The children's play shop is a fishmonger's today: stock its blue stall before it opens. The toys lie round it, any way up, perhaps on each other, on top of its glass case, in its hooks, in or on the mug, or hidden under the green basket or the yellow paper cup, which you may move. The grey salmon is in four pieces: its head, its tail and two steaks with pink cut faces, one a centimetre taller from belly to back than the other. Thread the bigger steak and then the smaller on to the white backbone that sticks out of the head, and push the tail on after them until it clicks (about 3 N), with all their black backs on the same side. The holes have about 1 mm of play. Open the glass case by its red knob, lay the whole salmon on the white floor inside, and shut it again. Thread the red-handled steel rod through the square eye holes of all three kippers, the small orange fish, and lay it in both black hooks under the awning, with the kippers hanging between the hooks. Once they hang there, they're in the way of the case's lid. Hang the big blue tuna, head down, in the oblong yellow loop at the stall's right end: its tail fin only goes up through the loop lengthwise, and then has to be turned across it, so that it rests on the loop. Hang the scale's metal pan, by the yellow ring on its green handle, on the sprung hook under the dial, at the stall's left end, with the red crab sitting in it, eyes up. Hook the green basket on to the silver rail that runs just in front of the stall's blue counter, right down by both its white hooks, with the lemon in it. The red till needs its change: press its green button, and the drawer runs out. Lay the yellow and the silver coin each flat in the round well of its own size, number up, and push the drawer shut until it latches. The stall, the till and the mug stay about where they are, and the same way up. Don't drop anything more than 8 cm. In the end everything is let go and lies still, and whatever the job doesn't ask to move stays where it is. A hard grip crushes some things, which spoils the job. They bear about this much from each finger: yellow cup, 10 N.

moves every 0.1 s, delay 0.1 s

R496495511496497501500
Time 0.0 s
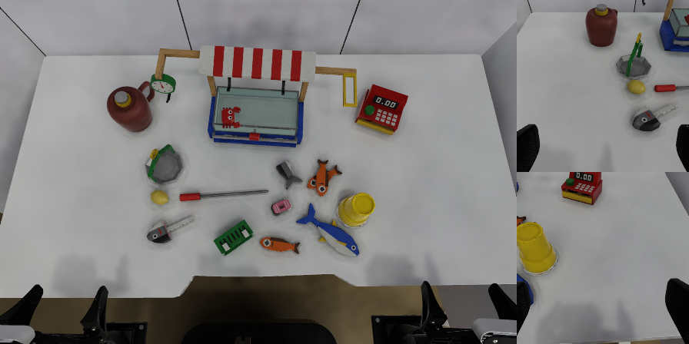C572 R584644247505550587600494498100 L426642246503551586600498498100

R492490521492495502500
R486488532489492503491
R482488538489491503491
R485491531492494503500
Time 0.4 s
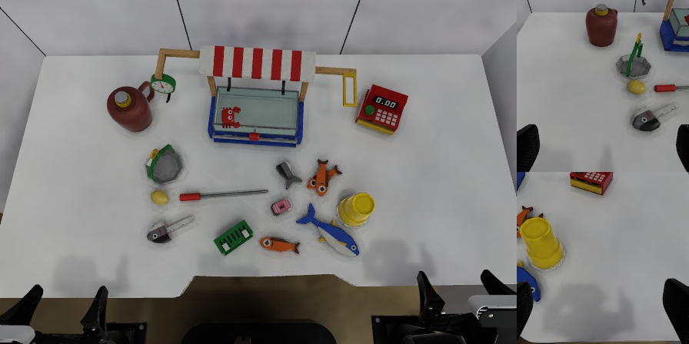C572 R580643254497562579600496506092 L426642246503551586600498498100

R483498530492494502491
R479504531490493502491
R480505529491493501495
R478509529492494500494
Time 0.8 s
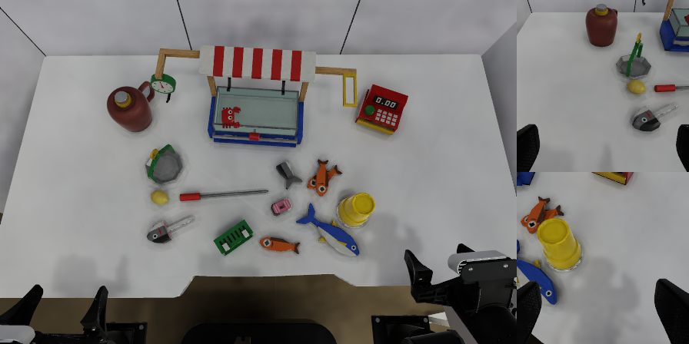C572 R575645262490570570599500514083 L426642246503551586600498498100

R480513530492496499494
R481515530492496499500
R480517529493496499500
R479519528494495499500
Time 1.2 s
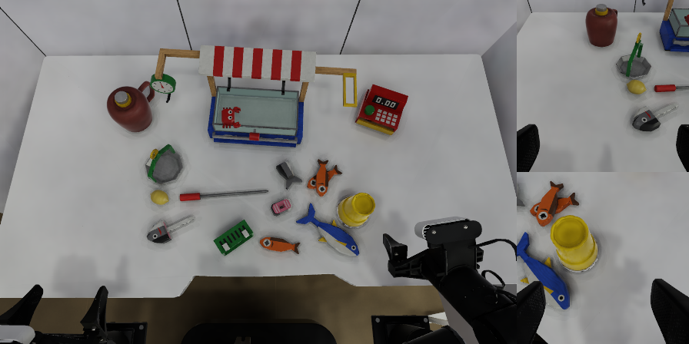C572 R568651269488579560598501519077 L426642246503551586600498498100

R479519526495496499500
R485512519497497500500
R488510516498498500500
R490509515
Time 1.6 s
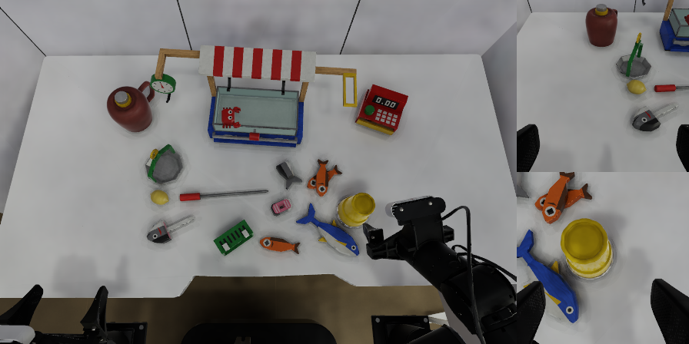C572 R562658276486584553597501523077 L426642246503551586600498498100

R490510514499499500500
R491508513
R494507511499499499500
R495506509
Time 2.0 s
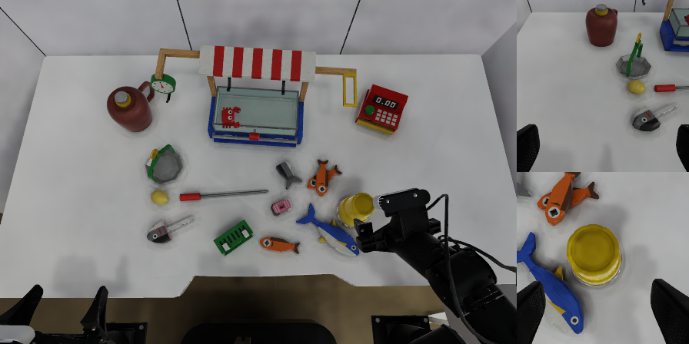C572 R559663278486586549597502524077 L426642246503551586600498498100

R496505509
R495504509501499500500
R495505509500498500500
R496504508
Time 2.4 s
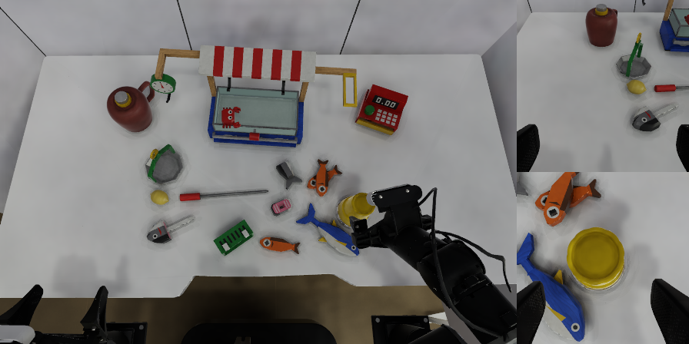C572 R558665280486587548597502525077 L426642246503551586600498498100

R497502506
R498499505
R499498504
R499499504
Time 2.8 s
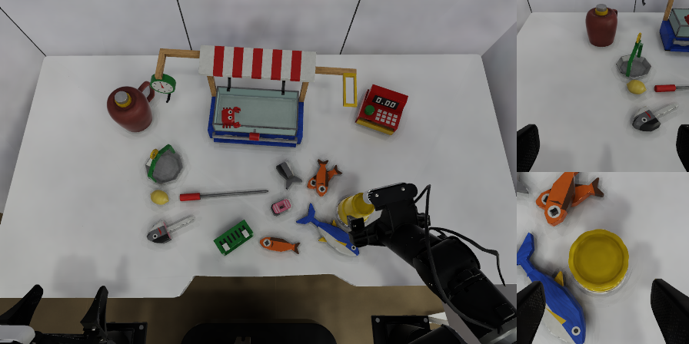C572 R558666280486587547597501526077 L426642246503551586600498498100

R499498504
R499498504
R500498503
R500499502
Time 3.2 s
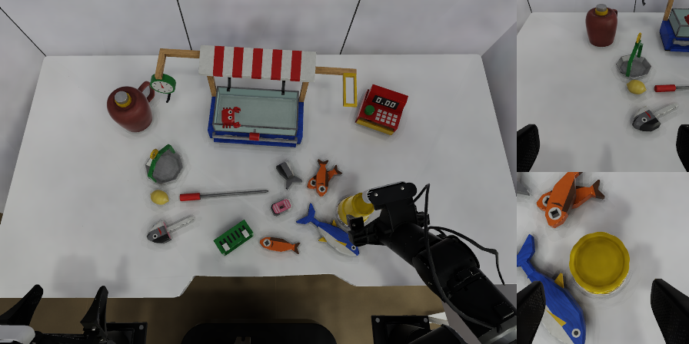C572 R557665281486587548596501526077 L426642246503551586600498498100

hold
hold
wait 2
R500506506
R499511510501501500500
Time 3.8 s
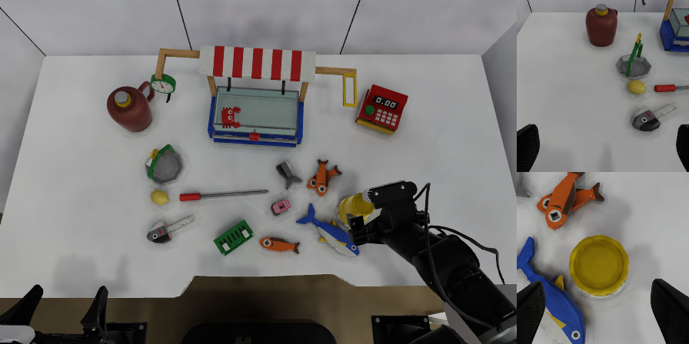C572 R557666282486587548597501526077 L426642246503551586600498498100

R499510510
R499511508
R501513505
R501514504
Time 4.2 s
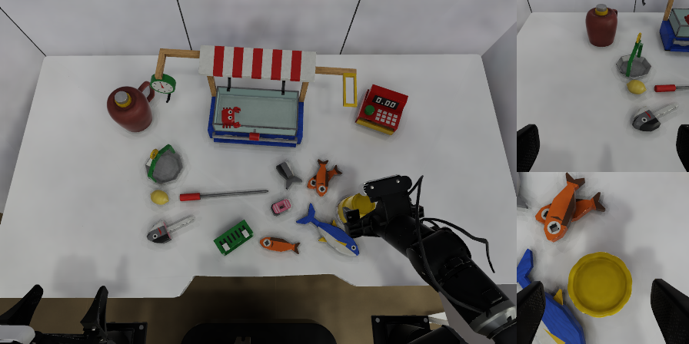C572 R556668286485585550597502526077 L426642246503551586600498498100

R502513502
R502511501
R502511500
R502511501
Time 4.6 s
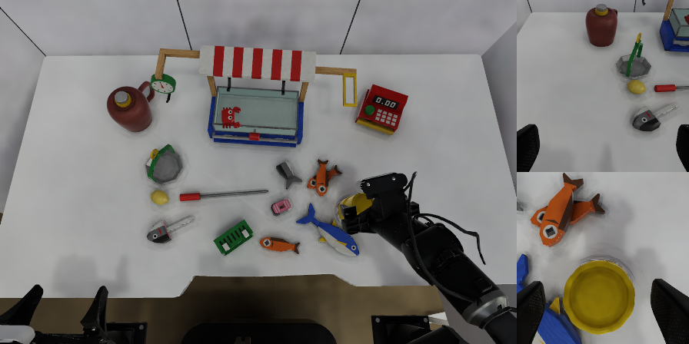C572 R556670287485585550597502526077 L426642246503551586600498498100

R502512501
R502509499
R502507497
R503505496
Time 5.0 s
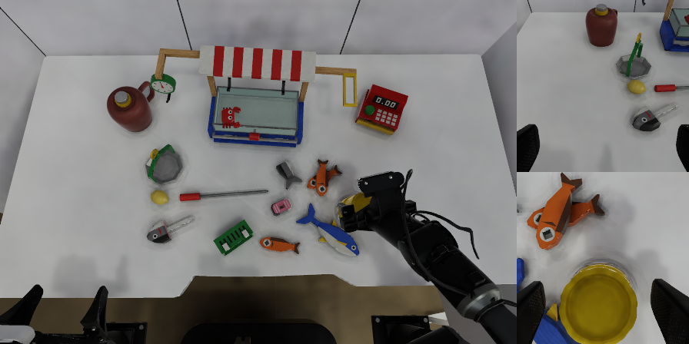C572 R556672288485585550597502526077 L426642246503551586600498498100

R502505496
R502505496499500499495
R502505496499500499495
R502504497499500499495
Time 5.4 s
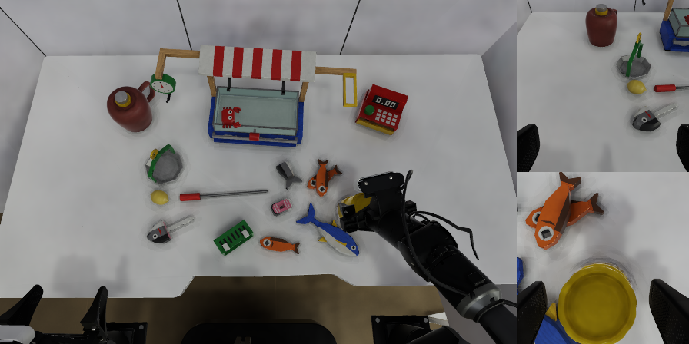C572 R556673288486586549597502525073 L426642246503551586600498498100

R501502498500500499495
R500501499500500499495
R500500500500500500495
R499500500500500500495
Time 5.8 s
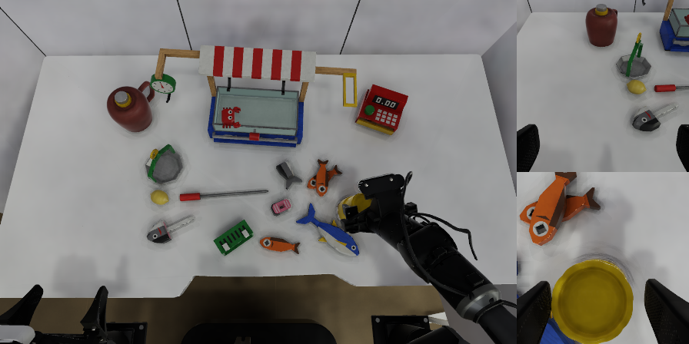C572 R557674288487586549597501525067 L426642246503551586600498498100

R499500500500500500495
R499500500500500500495
R500500500500500500495
R500500500500500500495
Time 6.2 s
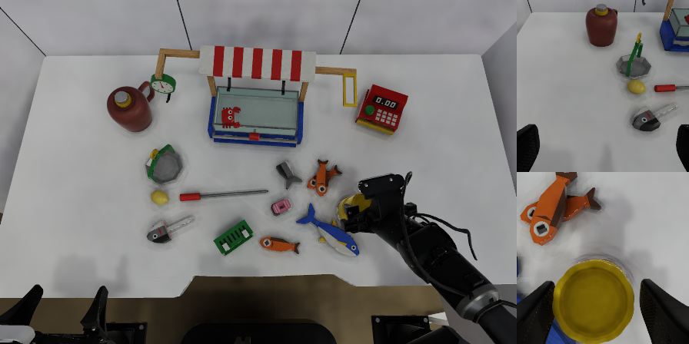C572 R557674287487586549597501525060 L426642246503551586600498498100

hold
hold
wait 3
R500500500500500500495
R500500500500500500495
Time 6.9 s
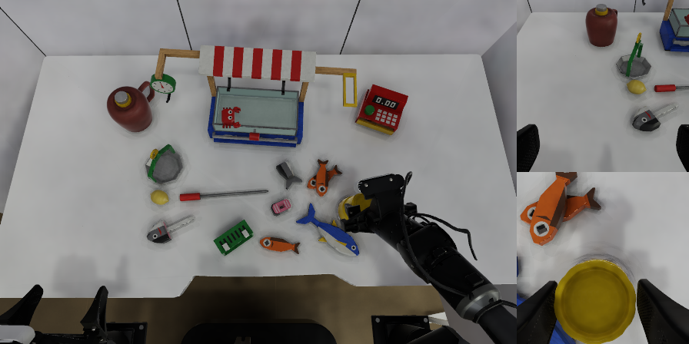C572 R557674287487586549597501525054 L426642246503551586600498498100

R500500500500500500495
hold
hold
hold
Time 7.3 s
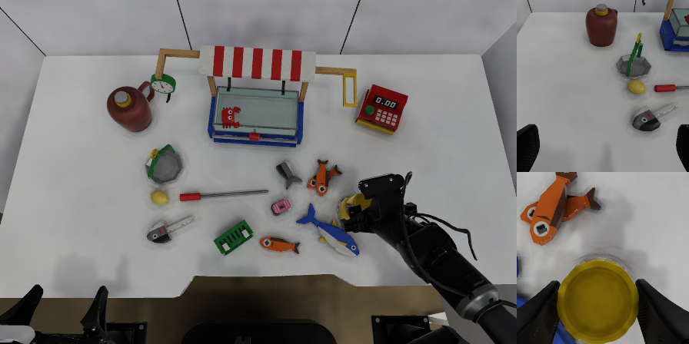C572 R557674287487586549597501525052 L426642246503551586600498498100

R500500500500500500509
hold
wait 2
R500488500
R500477499
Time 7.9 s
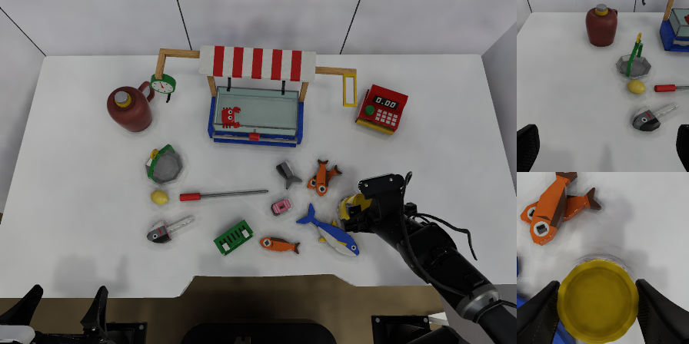C572 R557674287487586549597501525053 L426642246503551586600498498100

R500467499
R499462499
R505466500501501501500
R511472501501503501500
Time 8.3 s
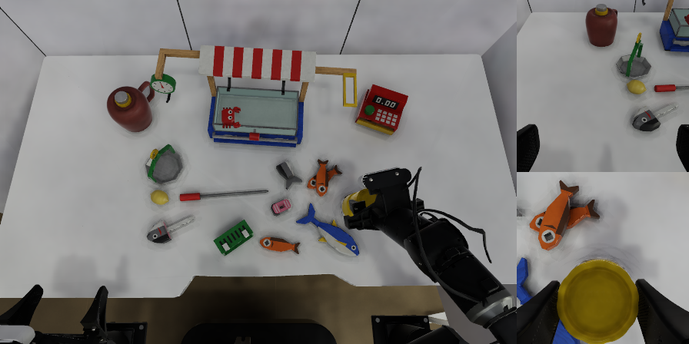C572 R557664288487586549597500525053 L426642246503551586600498498100

R523476504501506501500
R533476506502509501500
R531479506502508501500
R533481507502508500500
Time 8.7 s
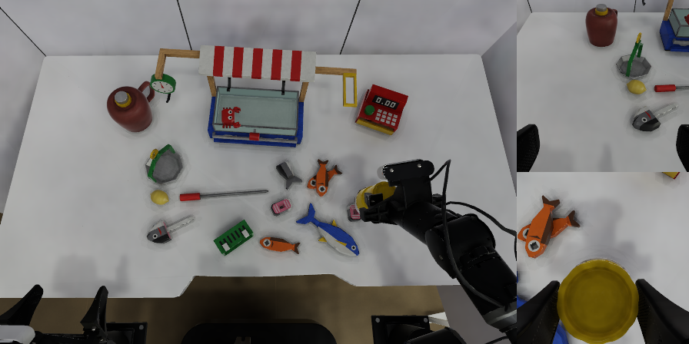C572 R565658290491585551599500517053 L426642246503551586600498498100

R536483508502508500500
R540483509502510500500
R528487506502507501500
R529491507501507501500
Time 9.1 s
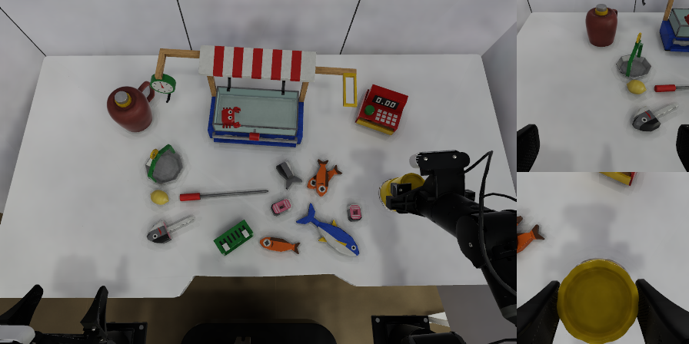C572 R577655293497584553600500507053 L426642246503551586600498498100

R533495509501508501500
R540497512501510500500
R528497509501507500500
R529499511501507500500
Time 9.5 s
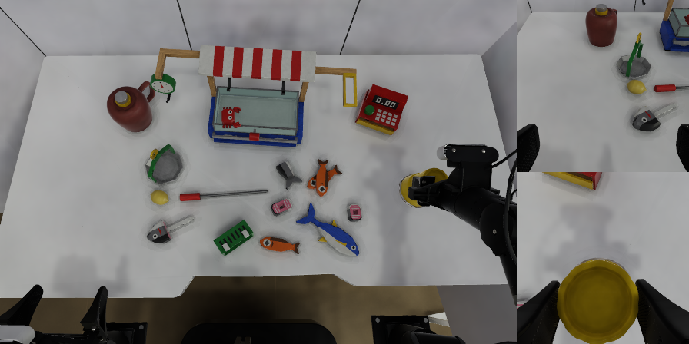C572 R588655295502585552600500497053 L426642246503551586600498498100

R533501514502508501500
R539504516502510501500
R528501513502507500500
R528504513502507500500
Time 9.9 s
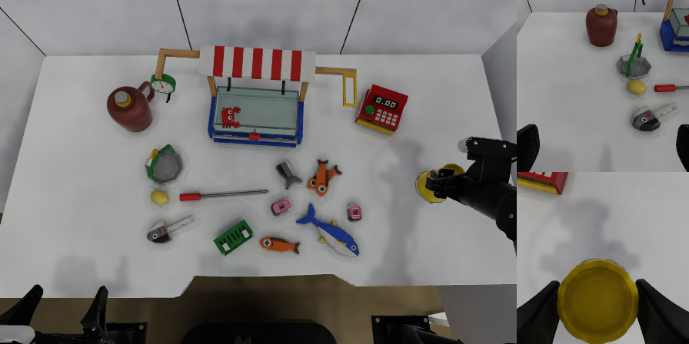C572 R598658299506586551599500488053 L426642246503551586600498498100

R532507514502508500500
R537511515501509500500
R536512514501509500500
R531510513501508500500
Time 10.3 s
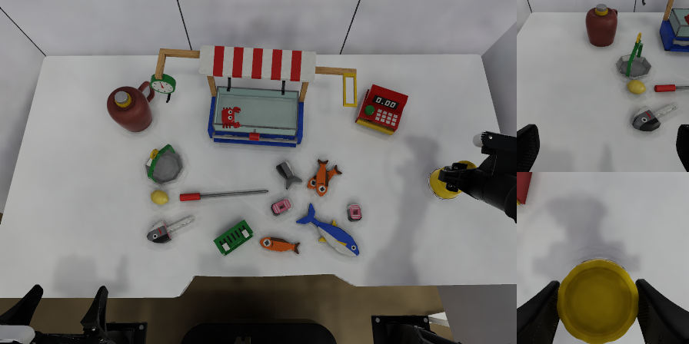C572 R608664302511587549598500479053 L426642246503551586600498498100

R524507511502506500500
R515507509502504500500
R510508507503502500500
R506508505
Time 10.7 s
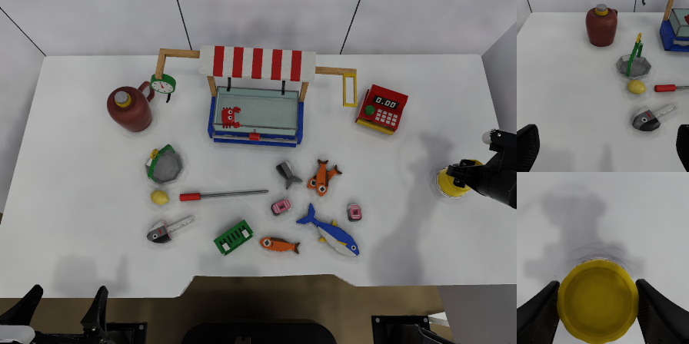C572 R614668304513587548597500474053 L426642246503551586600498498100

R504506503
R502506501
R502506501
R502507500
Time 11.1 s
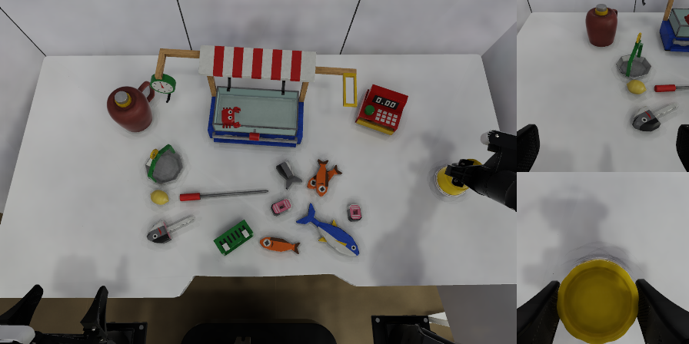C572 R614670305513586549597500474053 L426642246503551586600498498100

R502508500
R502508500
R501506501
R501503501
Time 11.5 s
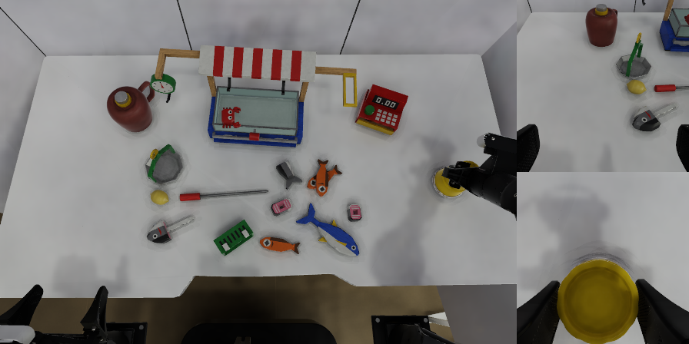C572 R614673305513586549597500474053 L426642246503551586600498498100

hold
hold
hold
R501499500500501500525
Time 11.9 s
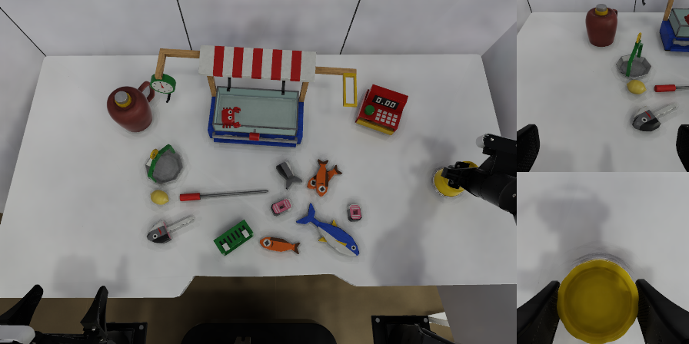C572 R614673305513586550597500474053 L426642246503551586600498498100

R501499500500501500525
R501499500500501500513
hold
hold
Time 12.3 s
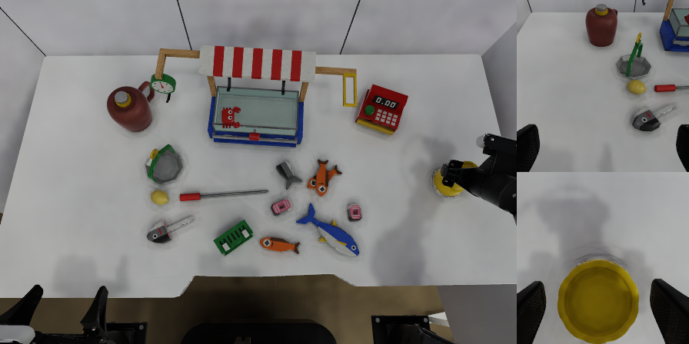C572 R614673305513586550596501473077 L426642246503551586600498498100

hold
hold
hold
hold
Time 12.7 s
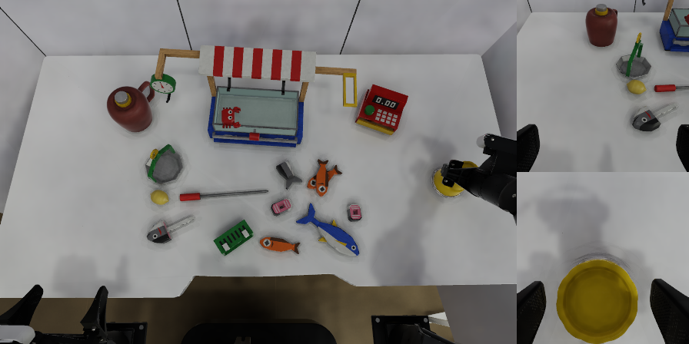C572 R614673305513586550596501473077 L426642246503551586600498498100

hold
R498488493
R496477487
R493472488500499500500
R491473494500497500500
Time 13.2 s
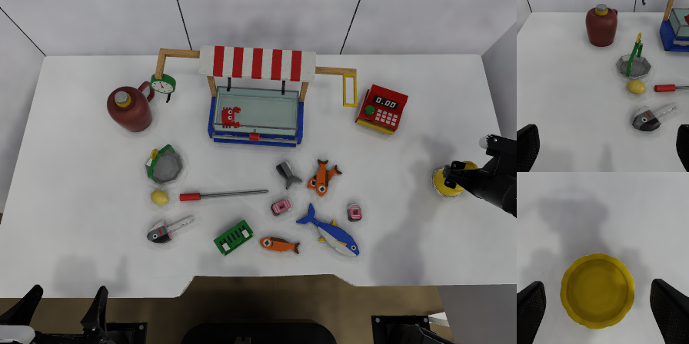C572 R613669303513586550596501473077 L426642246503551586600498498100

R485471508500493500500
R479468520499489500500
R475469527499486500495
R474474530499486500495
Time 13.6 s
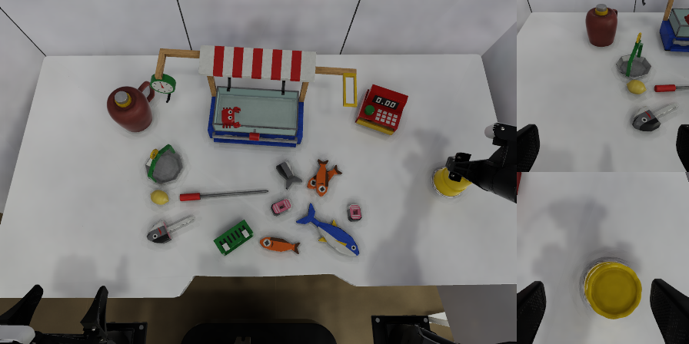C572 R609658308509585552598501482075 L426642246503551586600498498100

R474481530498486500495
R480488521498489500495
R478492522497489500495
R475495526497488500495
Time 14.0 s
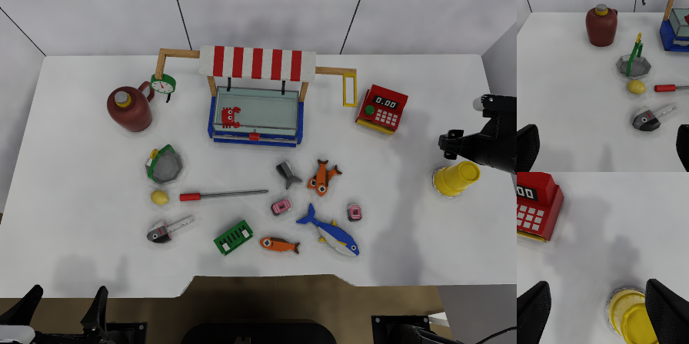C572 R602653317503586552600500494067 L426642246503551586600498498100

R472495532497487500495
R478497523498490500495
R477501522498490500495
R473505524498489500495
